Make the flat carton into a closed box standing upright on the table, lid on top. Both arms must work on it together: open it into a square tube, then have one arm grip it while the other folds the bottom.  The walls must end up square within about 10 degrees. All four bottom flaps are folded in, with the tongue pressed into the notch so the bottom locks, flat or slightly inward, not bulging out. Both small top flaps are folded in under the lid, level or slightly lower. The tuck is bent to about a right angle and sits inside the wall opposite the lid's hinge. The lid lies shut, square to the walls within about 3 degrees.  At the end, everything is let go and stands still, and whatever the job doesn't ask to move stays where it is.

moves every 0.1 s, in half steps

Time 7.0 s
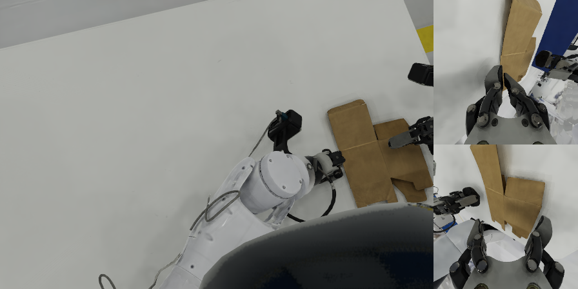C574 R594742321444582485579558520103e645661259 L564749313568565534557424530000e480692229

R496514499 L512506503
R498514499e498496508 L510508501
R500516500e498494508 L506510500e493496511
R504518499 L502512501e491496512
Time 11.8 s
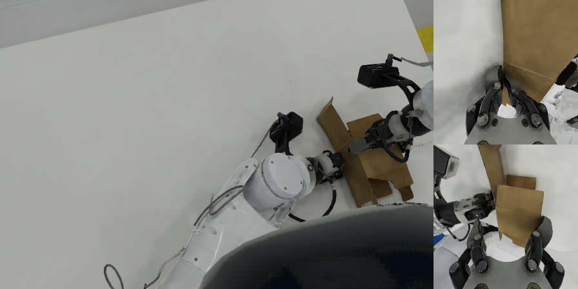C574 R575734318462592487587540529104e644658264 L565754314568564534557424530000e481691232

R495500497
hold
hold
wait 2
R495500497
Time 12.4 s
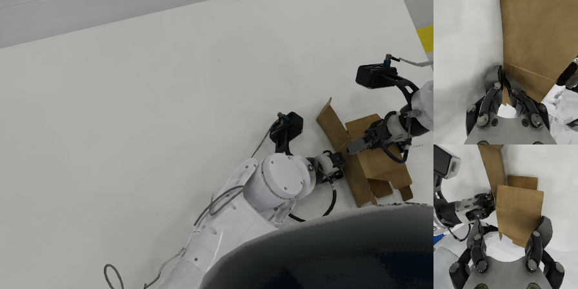C574 R575734318462592487587540529104e644658264 L566754314568564534557424530000e481691232

R489500495
R485498494
R485498494
R495496497 L477490492
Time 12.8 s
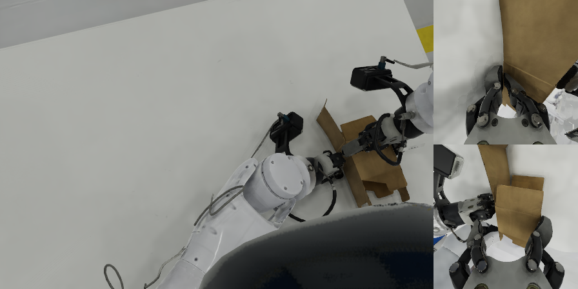C574 R572734317462592487587540529104e643659264 L565754314569565534557424530000e479691231

R504496501 L453480483
R510506503506500485500 L440476486511502505514
R510516503510502470500 L441476487522506510506
R501518498511500466500 L444476485526508511505
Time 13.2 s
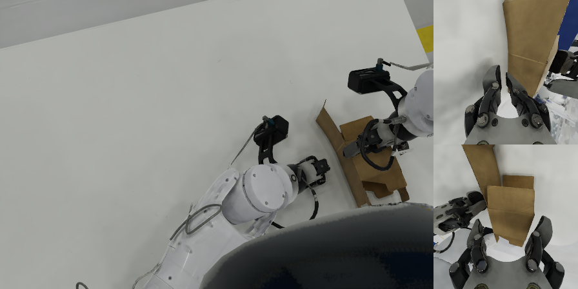C574 R575736317477597492592525529104e642660266 L555749311567564538561424520006e469695225

R499518498511498468500e480502528 L443476487524506511500
R499518496511498468500e477500531 L443474487524506511500
R503518497511498466500 L445474488526506511500
R497516497505498481500 L443474487526506513506
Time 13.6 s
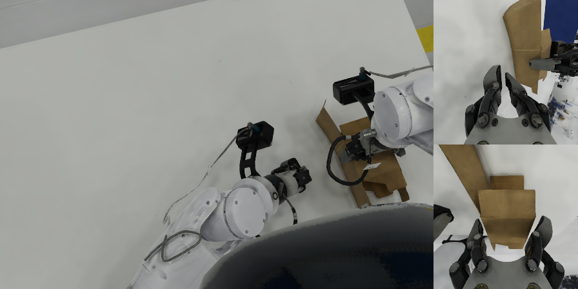C574 R575740317500600499595501531104e638661271 L544743308564562546568427504006e457696219

R494512498 L443474487524506512506
R503506503500500500467 L443472489524508511507
R503502503502500501467e504484507 L443474489526508511505
R501502502500500500477e504482509 L443474489526506513506
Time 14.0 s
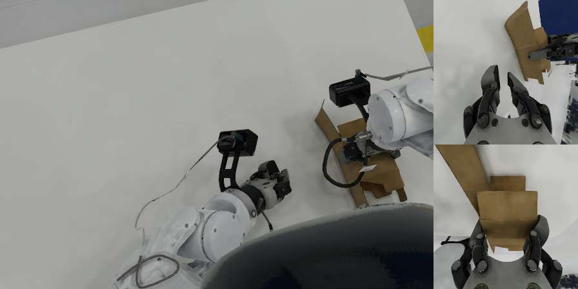C574 R575741317500600499595500531094e637660272 L533738306561558554574434487014e445695214

R502502501501500498478 L445474488524506512500
R502476501500500500478 L445472488524508512505
R502452501 L443472489526508513500
R494444509503508513490 L443472489526506511505
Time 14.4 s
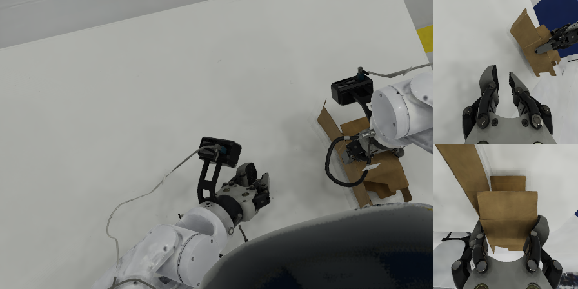C574 R575736316499600498595502531094e639657272 L523732304559553561578445472019e434691208

R485450510503516528490 L443474489524506511500
R478462511504520532490 L443474489524506512506
R471468509504520530490 L442472491526506513500
R465476507502518530490e518486480 L445472490524508512506
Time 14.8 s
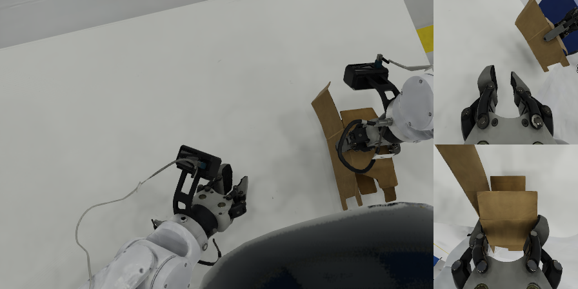C574 R568728317476597501596524518094e644654267 L512727302558546567581458459026e424685202

R462480511502518532490 L444474491524508512500
R462486511502520530490 L443472495526506513505
R460488510502520530490 L441472495524506512500
R459490508502518532490 L443472495524506512505
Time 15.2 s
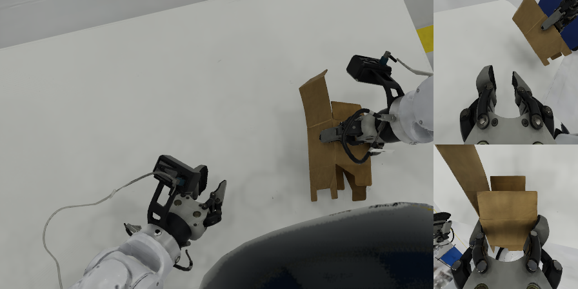C574 R559725319454589507589546505094e646653263 L501721300559539571581473448031e416678197

R460492510502518532490 L440472499526506513500
R461496508501518529490 L443472504526506513506
R461496508501520529490 L442470509524506512500
R459496508502520532490 L464480526524508512505
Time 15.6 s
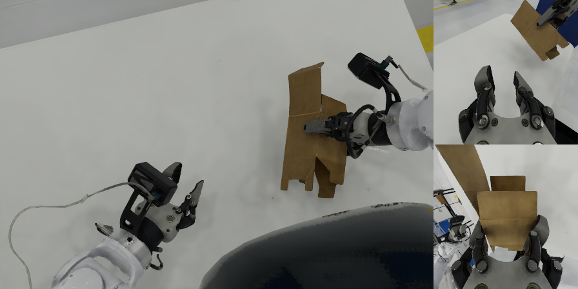C574 R550723321437576516576565494094e647656260 L491716301559531574580490440037e411672194

R457498507502518532490 L480488544526506513500
R457498507500518531490 L496490532515502506500e511516511
R458500510500520531490 L503492513e508510502
R460500510500520531490 L503494503
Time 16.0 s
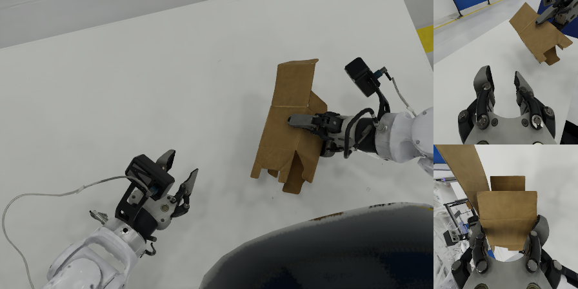C574 R540722323423558526557581486094e646661257 L490715306559528576579499439039e412673195

R459502508500518531490 L501496502
R459502508501520529490 L499496502
R459502508500520531490 L499494502
R459502508500518531490e470560471 L499494502
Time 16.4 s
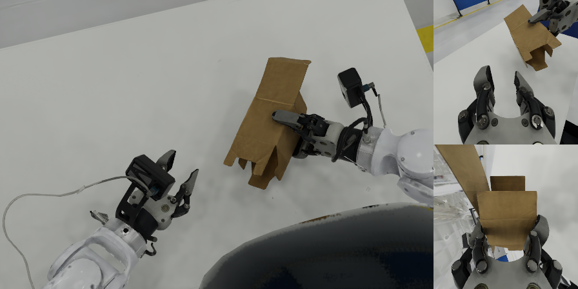C574 R530722324416539537534592480094e641671253 L490716306559528576579498439039e412673195

R462504511500520531490e465562468 L499494502
R461502513500522531490 L499494502
R462504511500520531490 L499494502
R463506509501518529490 L501496502
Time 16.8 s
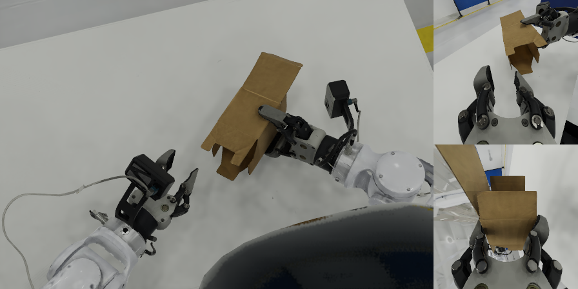C574 R521721326415519550509597478094e633682248 L490715306559527576579499439039e412673195

R469510506500516523490
R476508506499512518490
R489506503499506510490
R493504504500506506490
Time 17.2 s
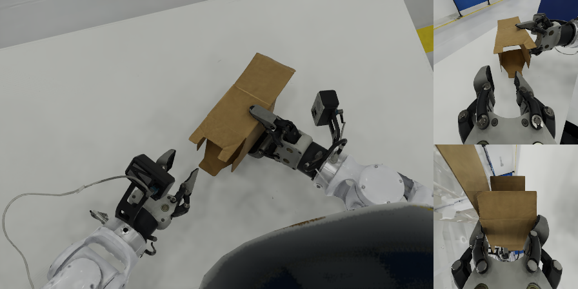C574 R517722327417509555496597478094e627688245 L490715306559527576579499439039e412673195

R490502506500506508490
R487504503499506510490
R489504503499508510490
R489504503499508510490
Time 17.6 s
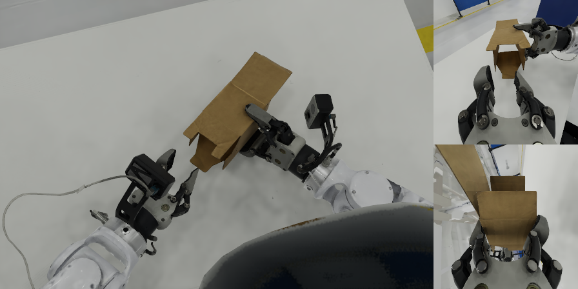C574 R514722327419502559487597479094e623691244 L490715306559527576579499439039e412673195

R489504503499506510490
R495504503501504504490
hold
R503502503
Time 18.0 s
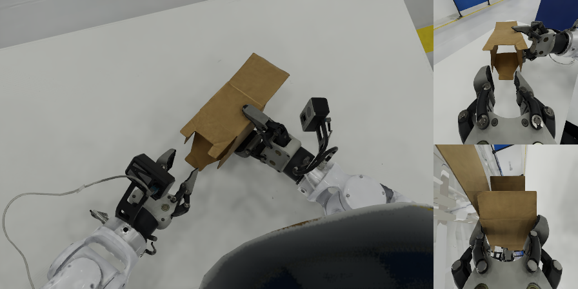C574 R512722327421500561484596479094e620693243 L490715306559527576579499439039e413674196

R501502502
hold
hold
R503500503
R503500503
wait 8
L519508522
L536516543501502498500
L536512536
L531508531
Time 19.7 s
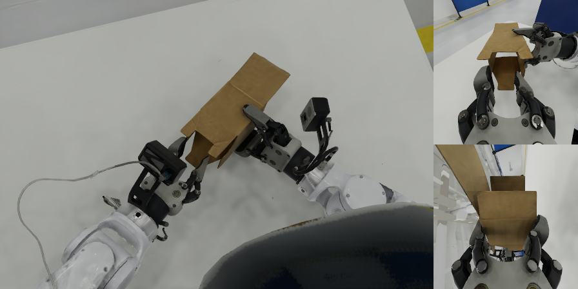C574 R513722328421500561484596479093e620693243 L495718313560527575579498438039e417678201

L531512533
L523506523500500500529
L512502509500500500529
L504502501500500500518
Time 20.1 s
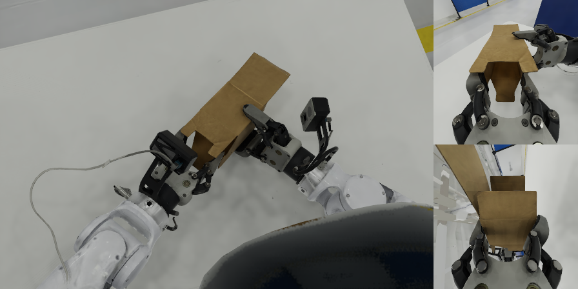C574 R513722328421500561484596479093e620693243 L498719316560526575578498438065e420681204

hold
hold
hold
L485492479500500500474
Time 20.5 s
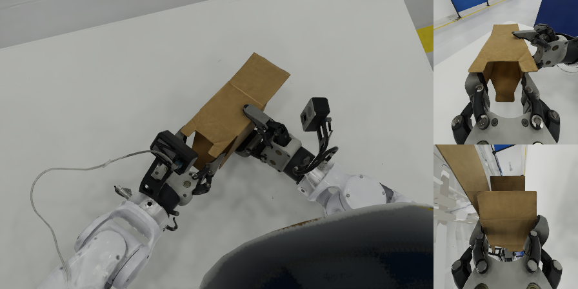C574 R513722328421500561484596479093e620693243 L498718316560526575578498438062e419680204

L469480461500500500474
L465462460498500499460
L471450468498500499466
L489428489500500500477
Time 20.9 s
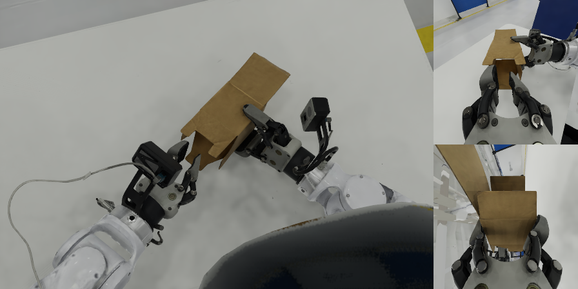C574 R513722328421500561484596479093e620693243 L493710309561527575578498438016e414675199

L501418504499498502492
L521424528e509508521
L534444544e525526540
L543486549
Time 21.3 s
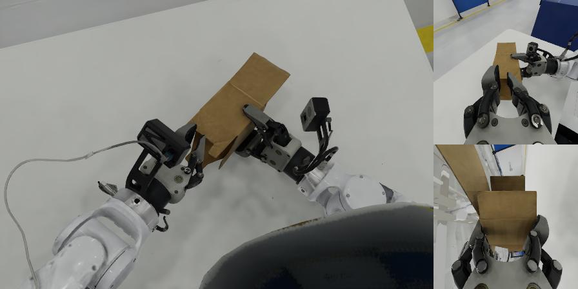C574 R513722328421500561484596479093e620693243 L497698315559527576579499438011e415676203

L539518548
L526550526
L513558507
L506562502
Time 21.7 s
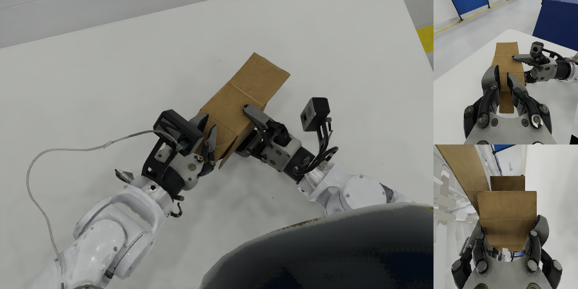C574 R513722328421500561484596479093e620693243 L501707320560526576579499438011e420681207

L506556502
L510538503
L509528504
L508514502
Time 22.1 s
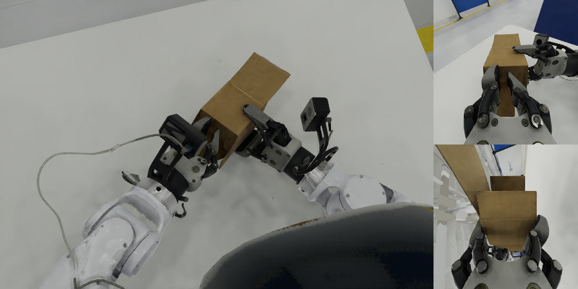C574 R513722328421500561484596479093e620693243 L502714321560527576579499439011e422683208

L502508499
L487506480500502500509
L476510465500502500509
L472512464498500499506
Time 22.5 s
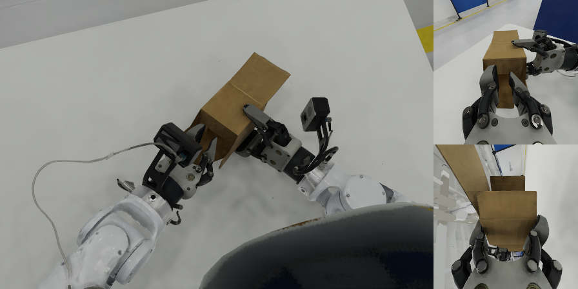C574 R513722328421500561484596479093e620693243 L500715318560526575578499438019e421682205

L480508474
L485506479500500500516
L486506482500500500516
L488506482500500500510
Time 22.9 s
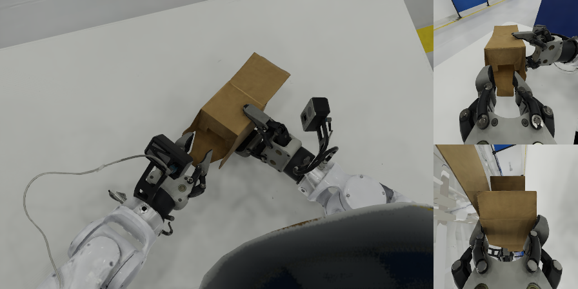C574 R513722328421500561484596479093e620693243 L496717314560526575578498438033e418680201

L490504485
L490504485
L489504487
L494504490e500502485
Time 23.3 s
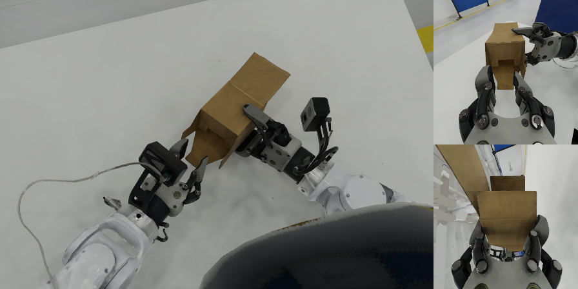C574 R513722328421500561484596479093e620693243 L494717311560526576578499438034e417679199

L496502493498500499540e501502488
L496504491498500499540
L498502493500500500540
L499500496500500500538
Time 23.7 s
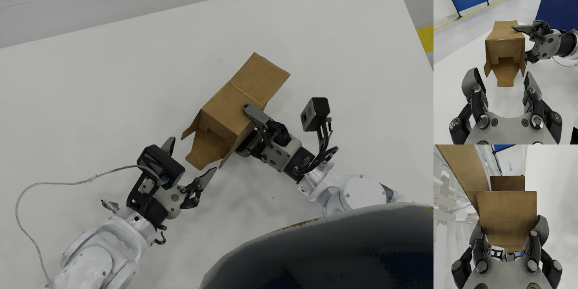C574 R513722328421500561484596479093e620693243 L494718310560527575579499438083e417679198

L501498498500500500526
L501500498500500500512
hold
hold
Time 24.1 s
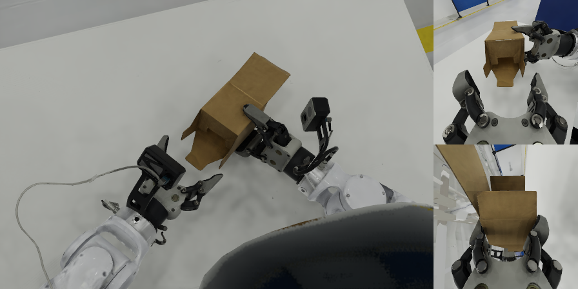C574 R513722328421500561484596479093e620693243 L494718310560527575578499438102e417679198

hold
L512506516
L526512534
L530508535
L526504528
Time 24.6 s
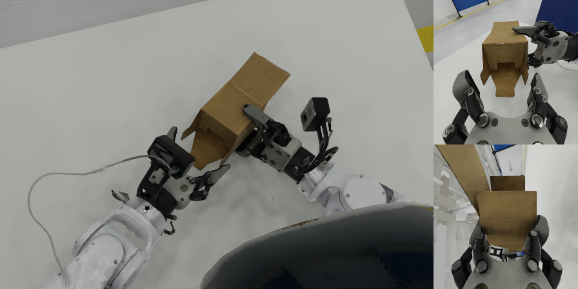C574 R513722328421500561484596479093e620693243 L498720315560527576579499438102e421682202

L514502516501500498460
L507500506501500498460
L502500501500502500460
L502500501500502500464
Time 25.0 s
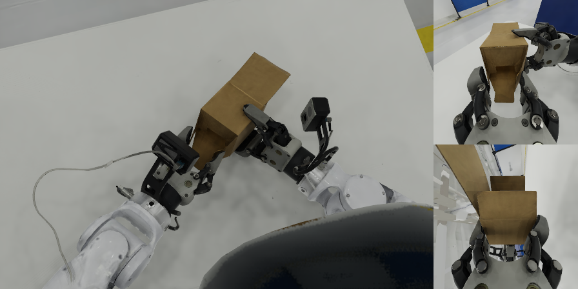C574 R513722328421500561484596479093e620693243 L499720317560526575578498438054e422683203

L500500500500500500476
L500500500500500500488
hold
hold
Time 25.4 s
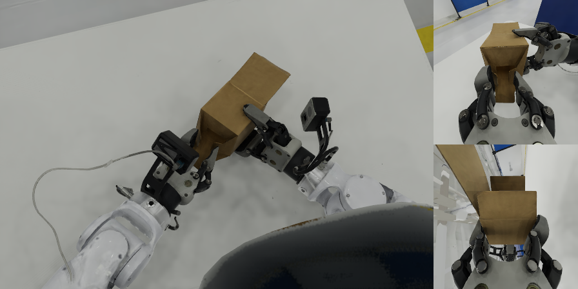C574 R513722328421500561484596479093e620693243 L499720317560526575578498438036e422683204

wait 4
L503500503
L505502505
L510504511
L512506516
L510504511
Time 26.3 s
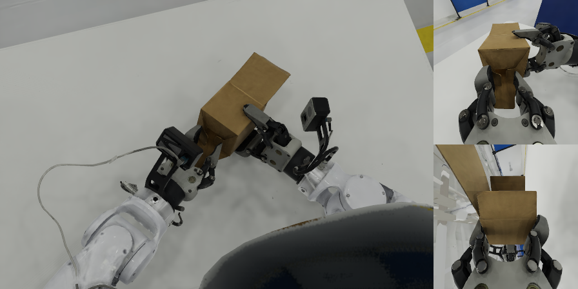C574 R513722328421500561484596479093e620693243 L501721319560526575578498438036e423684205

L505502505
L484492481500500500480
L466486458498500499480
L463490459498498501487
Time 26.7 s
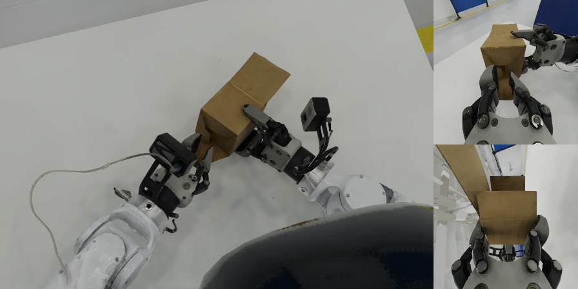C574 R513722328421500561484596479093e620693243 L498719314561526575578498438018e420682202

L460504456499498502482
L456508447500500500484
L467514462498500501493
L479536476
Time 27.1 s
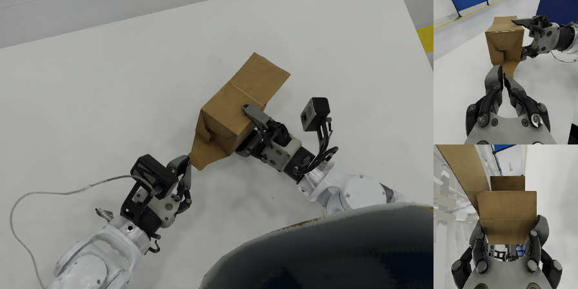C574 R513722328421500561484596479093e620693243 L491720307560526575578499438000e416678195

L487556480
L485572477
L501568496
L514564516e540540515
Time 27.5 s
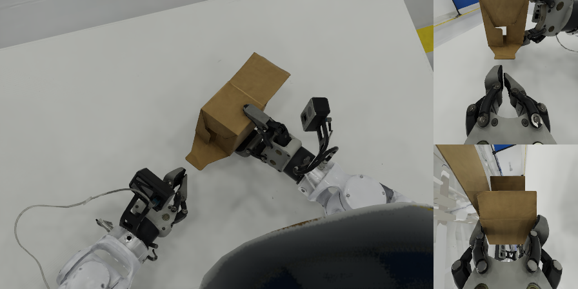C574 R513722328421500561484596479093e620693243 L490733305560527575578499438000e419680195

L533532538e545540526
L544502553
L531490539
L519462528
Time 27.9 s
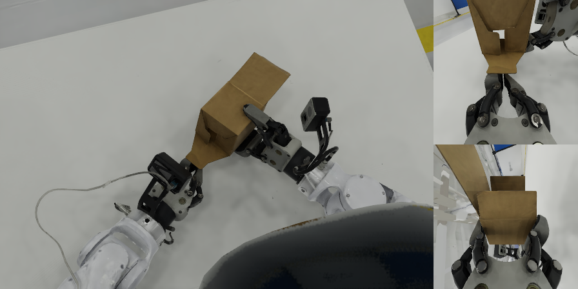C574 R513722328421500561484596479093e620693243 L496735312560527575578498438000e425686200

L516442525
L518430532
L518438532
L519456530
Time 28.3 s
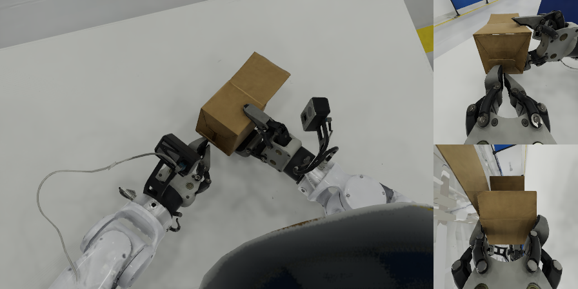C574 R513722328421500561484596479093e620693243 L500724317560528575578498438000e425685203

L518466527
L515482523
L512492518
L505498512
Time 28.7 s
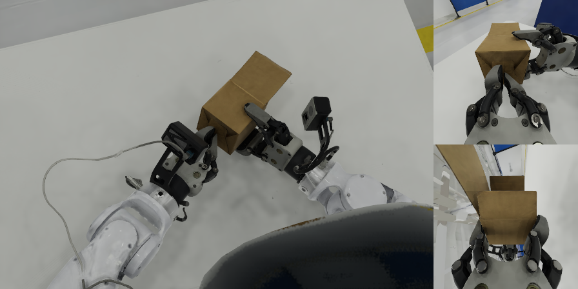C574 R513722328421500562484597479093e620693243 L503721321560527575578498438000e427686206

R497500497 L506500510
R495500497 L507500512
R497500497 L509500513
R497498497 L508500510
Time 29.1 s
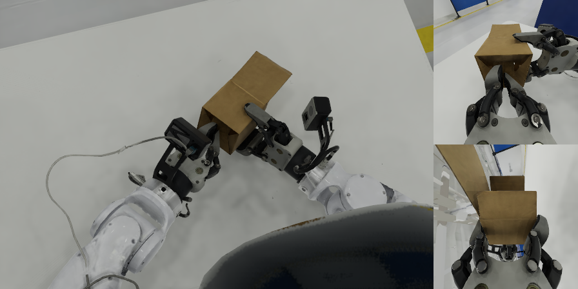C574 R513723328421500562484596479093e620693243 L504722323560527575578498438000e428687208

R497498497 L508500508
R497498497 L506502508
L503502503
hold
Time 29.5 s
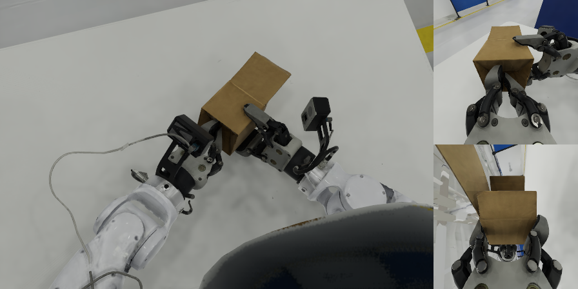C574 R513723328421500561484597479093e620693243 L504722324560527575578498438000e429687209

hold
hold
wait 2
L483492477
L464486455
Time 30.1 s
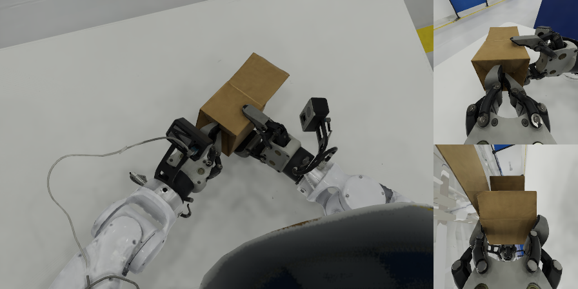C574 R512722327421500561484596479093e620693243 L503720321561526575578498437000e427686207

R503500503 L461490461
R505502503 L466486466490500506514
R503502503 L470474465483500510510
R503502503524500479490 L467460468484502514518
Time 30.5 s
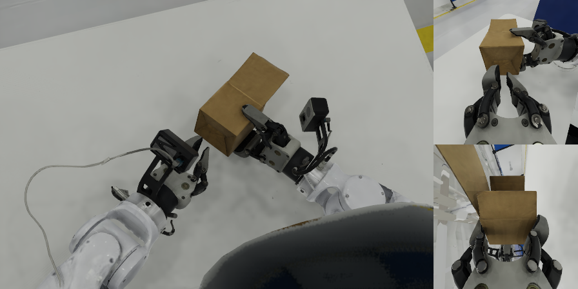C574 R512722327420500561487598483093e620693243 L497717313560536572578496437012e419681201

R503502503550500459490 L468456471484502514511
R505500505559502456490 L471450478484502512517
R503500505559502456490 L477448479482502512512
R503502505558502453490 L479442484482502514518
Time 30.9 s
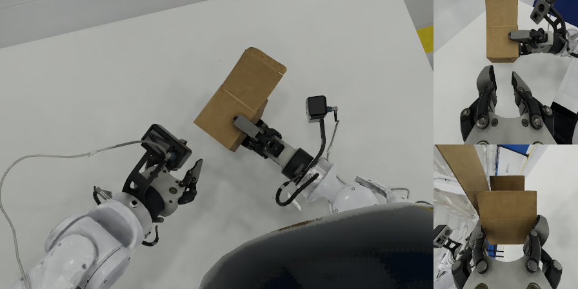C574 R512722327421500561520594526093e622692246 L493709307557552564577494436031e413674201

R505502505558502453490 L484438490484502512513
R505500505557502455490 L488434499486502513518
R503500505558502453490 L493434502486504513512
R503500505558500453490 L503430511486504513517
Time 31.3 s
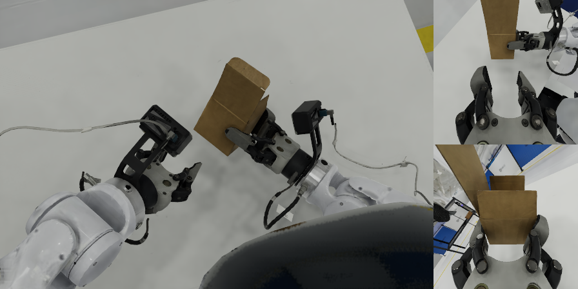C574 R512723328421501561549562562093e623690249 L490698305552566554576493436052e412670209

R503498503559500456490e503496505 L507432519484502512512e519498577
R505498505559502456490e503498505 L519436530487504511518e530494591
R507500506557502455490 L527444538487504509513
R505500505558500453490 L534462544485504510518
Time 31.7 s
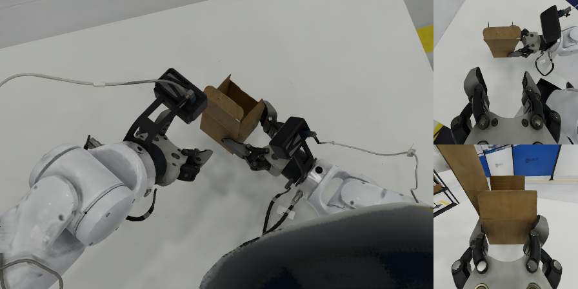C574 R513722328421501561561510578093e624689251 L493689310546577544576491435073e417668226

R503498505560500454490 L537474547484502512512
R501498502554500459490 L538492543485502510517e531448587
R501500502544502466490 L534500536488504507512e519444567
R503500503536502472490 L517504531491502510507
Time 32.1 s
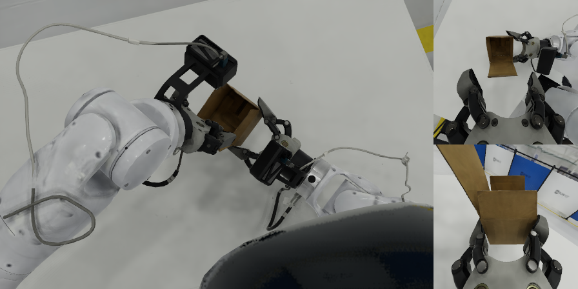C574 R512722328422501562558463573093e625687255 L500689317541585534576489435091e423660242

R503500503519500484490 L509498519495502505500
R503500505505500495490 L510502511495502503511e501466521
R503498505 L508508510495500503511e499460520
R503500505 L502506515497500505508
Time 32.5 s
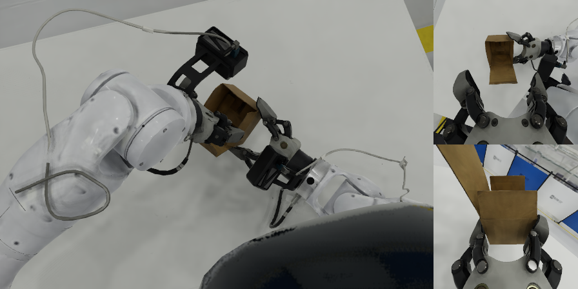C574 R513722328421501562555457571093e625686256 L502690320539587530575489435101e425655247

R503498505 L505506514495500505500
R503498503 L508506508495500503500
R503498503 L508506508495502503500e504464518
R501498502 L508508508495502503500e501458519
